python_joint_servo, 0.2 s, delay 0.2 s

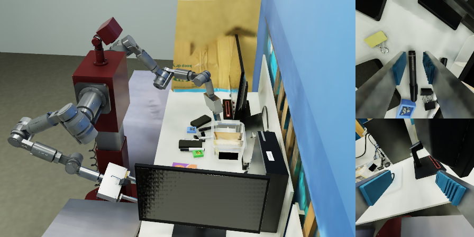R joints 32 -100 84 123 -24 3 -148, 227 -385 163, 93 0 -36, -12 -94 -32, 74. L joints -126 -78 126 -74 -23 83 -57, 550 341 54, 27 -5 -96, 43 -88 17, 29. Camera 503 -1498 1314, -9 82 -56, 99 10 0
right.servo_j([0.566, -1.742, 1.464, 2.147, -0.419, 0.049, -2.580])
right.gripper.move(0.074)
left.servo_j([-2.196, -1.368, 2.198, -1.296, -0.409, 1.454, -1.003])
left.gripper.move(0.029)

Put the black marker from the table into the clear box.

left.servo_j([-2.165, -1.377, 2.199, -1.295, -0.365, 1.429, -1.053])
left.gripper.move(0.028)
